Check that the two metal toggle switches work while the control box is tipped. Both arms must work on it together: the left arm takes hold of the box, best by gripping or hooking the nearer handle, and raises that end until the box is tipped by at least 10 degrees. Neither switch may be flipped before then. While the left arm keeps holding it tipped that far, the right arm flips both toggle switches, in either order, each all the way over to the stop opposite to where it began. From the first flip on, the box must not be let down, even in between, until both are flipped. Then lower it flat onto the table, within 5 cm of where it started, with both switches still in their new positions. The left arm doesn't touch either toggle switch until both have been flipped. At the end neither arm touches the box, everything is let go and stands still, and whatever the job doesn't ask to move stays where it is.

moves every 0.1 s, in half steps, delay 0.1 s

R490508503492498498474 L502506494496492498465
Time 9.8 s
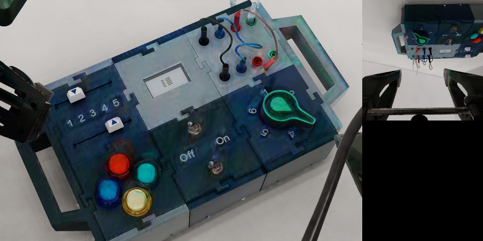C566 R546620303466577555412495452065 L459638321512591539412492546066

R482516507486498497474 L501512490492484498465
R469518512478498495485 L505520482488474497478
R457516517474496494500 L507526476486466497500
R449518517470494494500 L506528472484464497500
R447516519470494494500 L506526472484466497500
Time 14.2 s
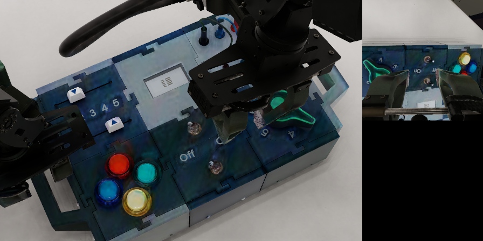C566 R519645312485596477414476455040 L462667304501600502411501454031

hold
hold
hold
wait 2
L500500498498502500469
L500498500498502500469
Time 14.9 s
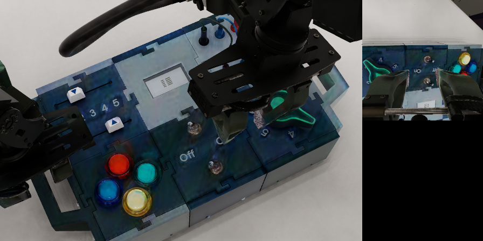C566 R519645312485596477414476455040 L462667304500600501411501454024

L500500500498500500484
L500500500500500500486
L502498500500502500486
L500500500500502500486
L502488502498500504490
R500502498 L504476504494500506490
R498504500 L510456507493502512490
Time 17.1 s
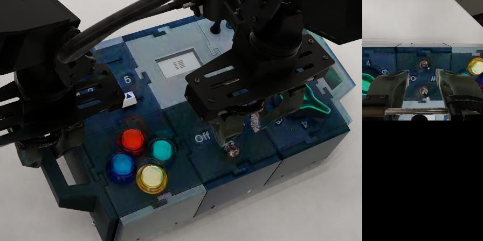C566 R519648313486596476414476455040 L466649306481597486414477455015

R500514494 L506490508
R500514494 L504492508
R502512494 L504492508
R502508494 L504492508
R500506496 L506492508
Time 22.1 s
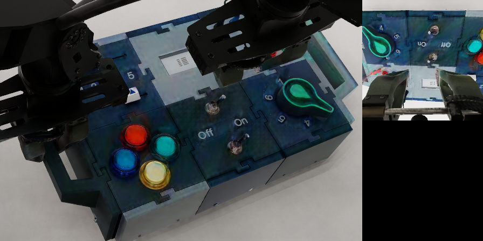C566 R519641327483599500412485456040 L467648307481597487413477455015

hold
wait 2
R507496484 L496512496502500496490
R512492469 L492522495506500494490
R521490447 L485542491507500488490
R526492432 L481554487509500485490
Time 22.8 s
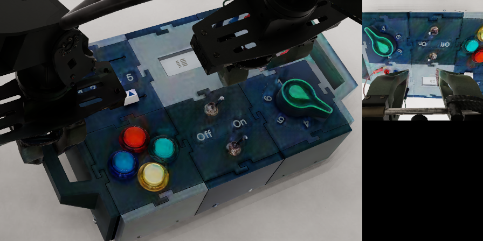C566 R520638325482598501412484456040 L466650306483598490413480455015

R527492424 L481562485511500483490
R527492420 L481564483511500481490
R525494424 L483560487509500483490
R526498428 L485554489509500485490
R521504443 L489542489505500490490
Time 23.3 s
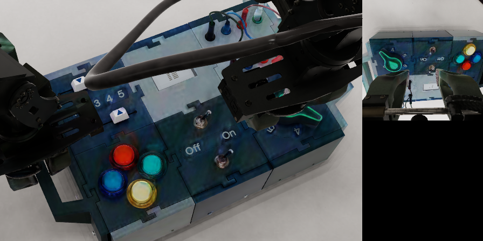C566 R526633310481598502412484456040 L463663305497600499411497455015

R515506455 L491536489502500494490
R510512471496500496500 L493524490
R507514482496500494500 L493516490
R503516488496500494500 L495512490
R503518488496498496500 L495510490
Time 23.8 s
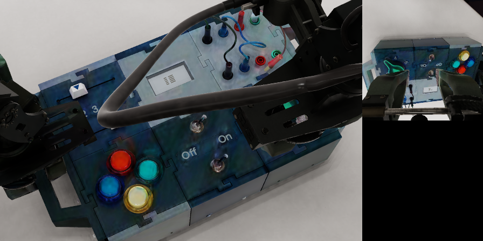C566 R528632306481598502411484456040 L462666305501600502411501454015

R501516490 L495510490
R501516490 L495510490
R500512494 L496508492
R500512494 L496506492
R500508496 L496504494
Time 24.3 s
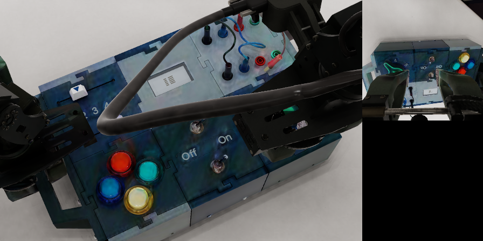C566 R528633305482598501412485456040 L462667304501600501411502454015

R500506498 L496504494
R500502500 L496502494
L496502496
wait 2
L498500498500500500516
L498500498500500500516
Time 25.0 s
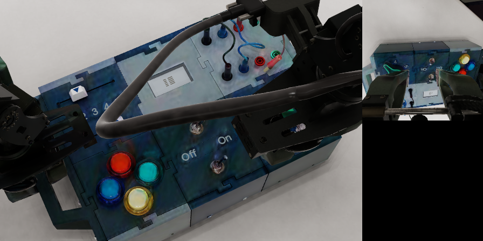C566 R528634304483598501412485456040 L462667304501600501411501454016

L500500500500498500513
L502498504
L504498504
L504498504
hold
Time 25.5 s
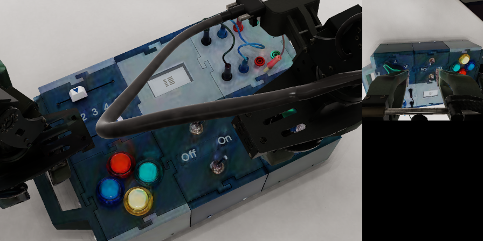C566 R528634304483598501412485456040 L461667303500600500411500455030

L502482504504498498500
L502464504
L502440502506500496500
L502422504510500493500
L496414506508500496500
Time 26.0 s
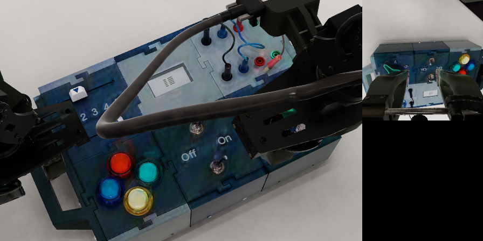C566 R528634304483598501412485456040 L461661303501600502411502454030

L491416509
L492446506
L496474508
L501490510
L503492510
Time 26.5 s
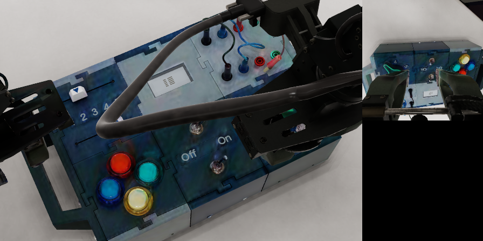C566 R528634304483598501412485456040 L460649302502600504411504454030

L503492510
L503494510
L502496508
L500498506
hold
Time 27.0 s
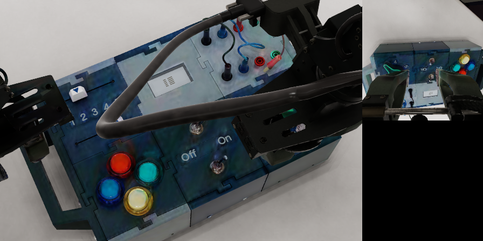C566 R528634304483598501412485456040 L460648303503600505411505454030

hold
hold
hold
hold
hold
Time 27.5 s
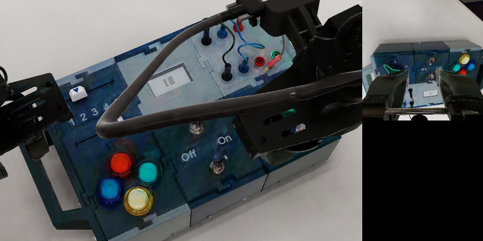C566 R528634304483598500412485456040 L460648304503600505411505454030

hold
hold
hold
hold
hold
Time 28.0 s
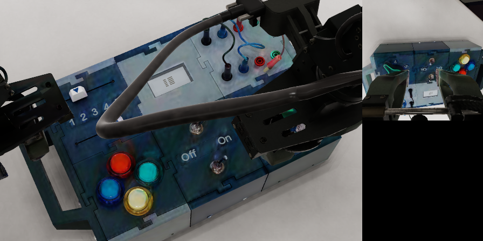C566 R528634304483598500412485456040 L460648304503600505411505454030

hold
hold
hold
hold
hold
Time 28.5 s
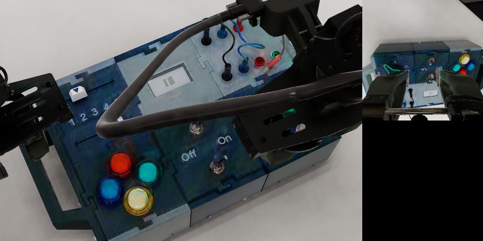C566 R528634304483598500412485456040 L460648304503600505411505454030

done
